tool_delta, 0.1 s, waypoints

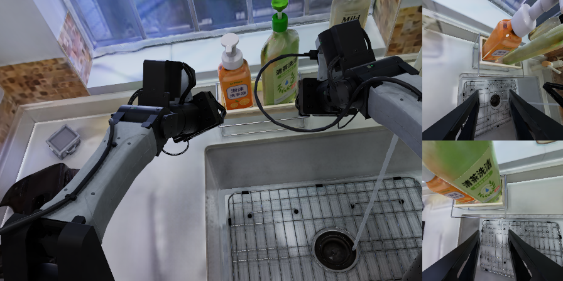R 110 584 504, -26 78 57, 96 26 8, 48. L -92 581 494, 38 70 60, 88 -48 1, 49. Camera 772, -13 80 59, 99 16 0

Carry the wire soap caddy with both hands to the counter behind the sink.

R504505486495504501501 L505509491498503500500
